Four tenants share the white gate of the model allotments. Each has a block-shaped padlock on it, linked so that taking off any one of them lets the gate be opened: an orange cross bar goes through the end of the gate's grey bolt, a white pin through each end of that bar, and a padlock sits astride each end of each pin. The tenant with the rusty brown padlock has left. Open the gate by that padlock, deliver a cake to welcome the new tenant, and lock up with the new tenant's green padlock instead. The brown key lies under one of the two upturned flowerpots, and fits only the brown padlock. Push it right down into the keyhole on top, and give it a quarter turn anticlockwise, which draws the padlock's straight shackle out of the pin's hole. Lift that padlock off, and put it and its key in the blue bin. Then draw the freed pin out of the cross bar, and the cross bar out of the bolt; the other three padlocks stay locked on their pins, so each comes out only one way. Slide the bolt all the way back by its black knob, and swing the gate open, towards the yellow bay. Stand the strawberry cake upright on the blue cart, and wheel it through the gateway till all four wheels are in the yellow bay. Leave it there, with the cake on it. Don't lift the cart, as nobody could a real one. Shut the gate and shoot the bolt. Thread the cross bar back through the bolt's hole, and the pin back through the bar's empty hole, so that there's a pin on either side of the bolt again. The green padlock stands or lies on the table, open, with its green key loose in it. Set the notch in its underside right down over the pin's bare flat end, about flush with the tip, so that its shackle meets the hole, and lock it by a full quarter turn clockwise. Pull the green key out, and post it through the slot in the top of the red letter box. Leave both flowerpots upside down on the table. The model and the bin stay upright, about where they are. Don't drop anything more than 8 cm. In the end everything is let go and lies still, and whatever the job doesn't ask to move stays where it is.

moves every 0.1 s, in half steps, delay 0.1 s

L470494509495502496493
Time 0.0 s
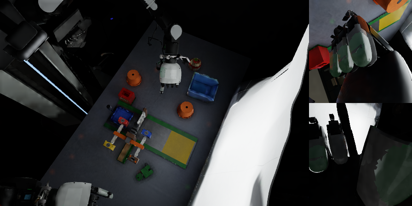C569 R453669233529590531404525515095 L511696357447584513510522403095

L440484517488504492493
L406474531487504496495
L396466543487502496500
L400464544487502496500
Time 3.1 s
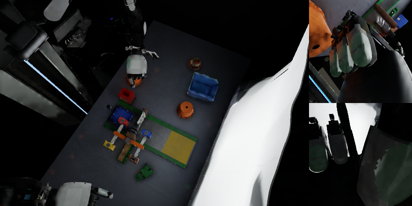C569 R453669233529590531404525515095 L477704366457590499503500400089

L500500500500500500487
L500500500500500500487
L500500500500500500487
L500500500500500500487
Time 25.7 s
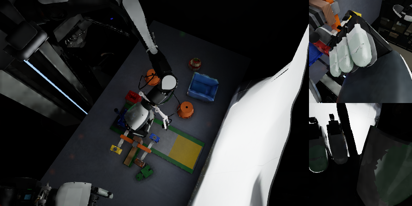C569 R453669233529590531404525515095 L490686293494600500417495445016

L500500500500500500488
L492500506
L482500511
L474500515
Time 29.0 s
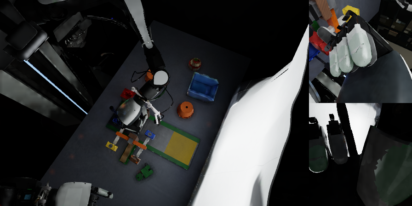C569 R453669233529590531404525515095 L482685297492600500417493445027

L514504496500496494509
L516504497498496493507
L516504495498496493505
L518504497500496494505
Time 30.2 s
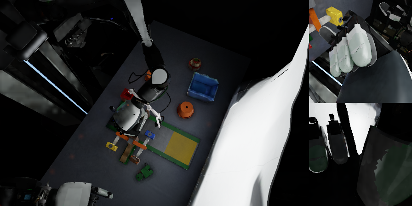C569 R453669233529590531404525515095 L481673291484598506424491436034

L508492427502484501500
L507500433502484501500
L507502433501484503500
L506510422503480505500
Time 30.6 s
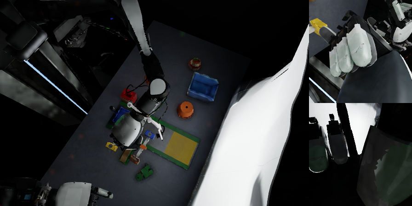C569 R453669233529590531404525515095 L480672279478597508431490428034

L507520412503476505500
L503534417503478505500
L499544430503482503500
L499552456503490499500
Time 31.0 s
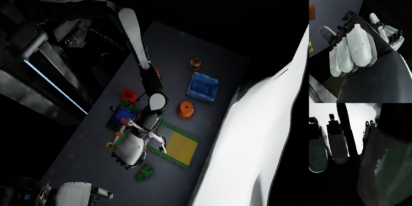C569 R453669233529590531404525515095 L481674267470595506441487420034

L504554474501494496500
L509536486501496496500
L515518492502496494500
L516506495500496494500
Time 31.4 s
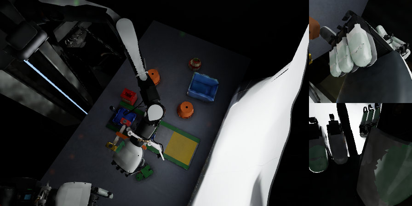C569 R453669233529590531404525515095 L479683263467594508444488418034

L519502493498494493500
L519502493498494493500
L520502496498494493500
L520502496498496493500
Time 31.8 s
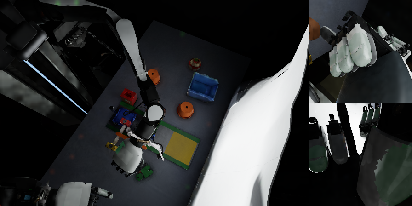C569 R453669233529590531404525515095 L478683262467594508444488418034

L520502498498496493500
L520502496500494494500
L520502496500494494500
L520502496498496493500
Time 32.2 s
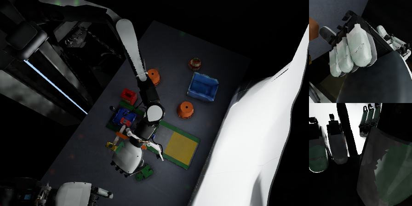C569 R453669233529590531404525515095 L478683262467594508444487418034

L520502496498496493500
L520502496498494493500
L520502496500494494500
L520502496500496494500
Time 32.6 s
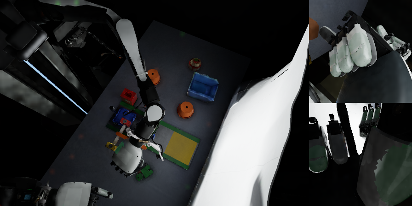C569 R453669233529590531404525515095 L478683262467594508444487418034

L520502496498496493500
L522502497498494493500
L522502497498494493500
L520502496498496493500
L520502496500496494500
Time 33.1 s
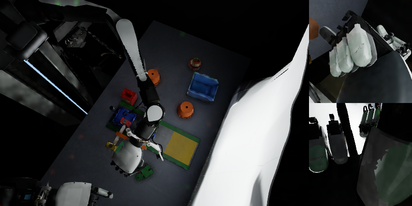C569 R453669233529590531404525515095 L478683262467594508444487418034

L520504496500494494500
L521504494498494493500
L520502496498494493500
L522502497498494493500
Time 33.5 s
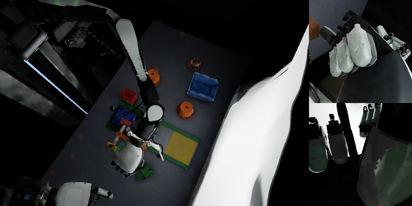C569 R453669233529590531404525515095 L478683262467594508444487418034

L520502496500496494500
L520502496500496494500
L522504497498494493500
L520502496498494493500
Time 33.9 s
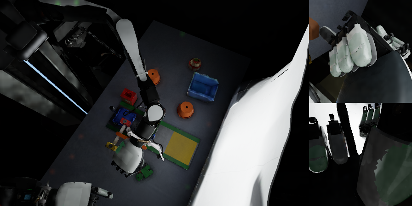C569 R453669233529590531404525515095 L478683262467594508444487418034

L520502496500496494500
L520502496500496494500
L520504496498494493500
L520504496498494493500
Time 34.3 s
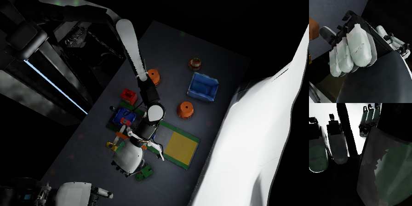C569 R453669233529590531404525515095 L478683262467594508444487418034

L520504496498496493500
L520502496498496493500
L520502496500494494500
L522502497500494494500
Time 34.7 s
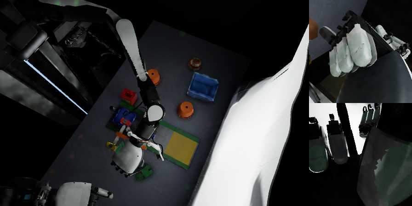C569 R453669233529590531404525515095 L478683262467594507444487418034

L520502496498494493500
L520504496499494491500
L530506493499494491500
L537508489497492491500
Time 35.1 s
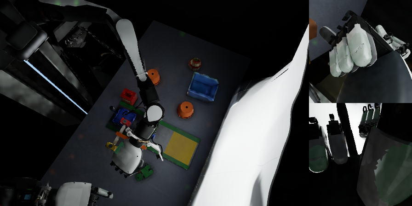C569 R453669233529590531404525515095 L478683262467594507444487418034

L535508490497490491500
L525506493499492491500
L520506498500496494500
L519504500500496494500
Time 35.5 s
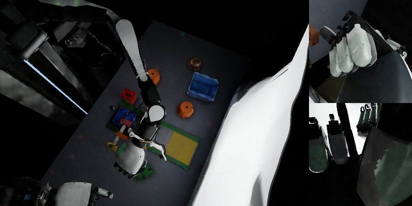C569 R453669233529590531404525515095 L481683261469595505446487417034

L518506497500496494500
L520504496500494494500
L520504498500494494500
L520504498500496494500
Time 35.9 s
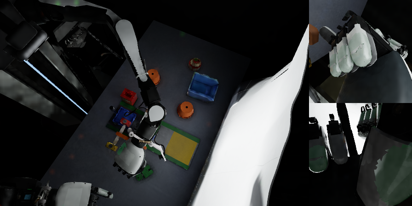C569 R453669233529590531404525515095 L480683261468595506445487417034

L522504497498496493500
L520504496498494493500
L520506498500494494500
L520506498500494494500
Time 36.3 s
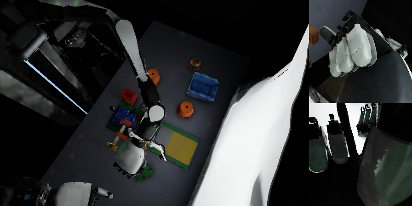C569 R453669233529590531404525515095 L480683261469595505445487417034

L520506498500496494500
L521504498500496494500
L523506499500494494495
L523508499500494494495
L523508501500494494491
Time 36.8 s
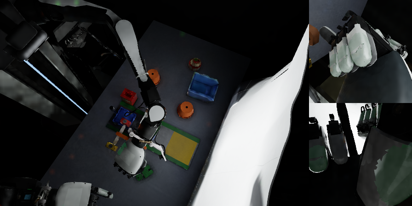C569 R453669233529590531404525515095 L481683261469595506445487417034

L523506499499494491491
L521506498498494493491
L520504498500496494491
L521504498499476491491
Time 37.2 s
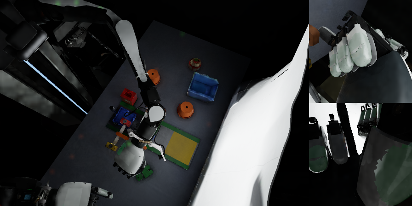C569 R453669233529590531404525515095 L480683261468595505445486418025

L521504498497456489491
L522504505496442486491
L525502508495434484492
L526500510495428484494
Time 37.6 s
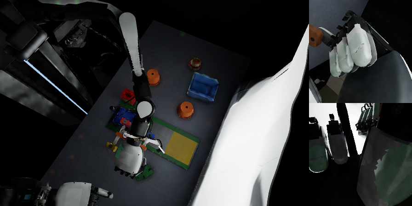C569 R453669233529590531404525515095 L481684260471596496470487406014

L524498510495426482495
L523496507494426479495
L510502514501420492495
L511502512500420485495
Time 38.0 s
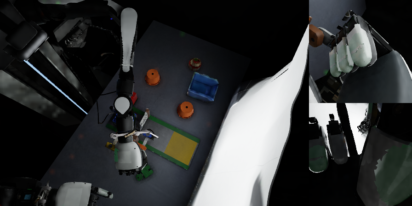C569 R453669233529590531404525515095 L482683260483597482511484402011

L506498506499420485505
L501496504497420482500
L499496504497420482500
L493496502497420482500
